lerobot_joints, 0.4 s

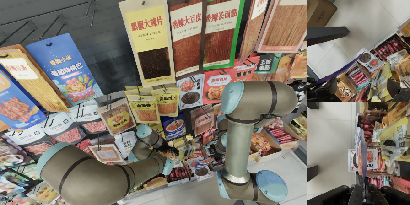R joints 67 -66 135 14 -280 -111, 299 -241 725, 19 11 -98, 98 -2 19, 3. L joints 45 -82 136 -158 -110 -4, 346 23 862, -7 -40 -91, 66 67 -34, 88. Camera -123 92 1800, 71 -5 -70, -24 -96 -17
{"right_j1.pos": 67.0, "right_j2.pos": -66.2, "right_j3.pos": 134.5, "right_j4.pos": 14.1, "right_j5.pos": -280.0, "right_j6.pos": -111.3, "right_grip.pos": 3, "left_j1.pos": 45.0, "left_j2.pos": -82.3, "left_j3.pos": 135.7, "left_j4.pos": -158.4, "left_j5.pos": -110.0, "left_j6.pos": -4.5, "left_grip.pos": 100}

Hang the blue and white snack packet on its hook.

{"right_j1.pos": 67.0, "right_j2.pos": -66.2, "right_j3.pos": 134.5, "right_j4.pos": 14.1, "right_j5.pos": -280.0, "right_j6.pos": -111.3, "right_grip.pos": 0, "left_j1.pos": 41.7, "left_j2.pos": -66.2, "left_j3.pos": 135.1, "left_j4.pos": -183.1, "left_j5.pos": -110.1, "left_j6.pos": 5.0, "left_grip.pos": 100}
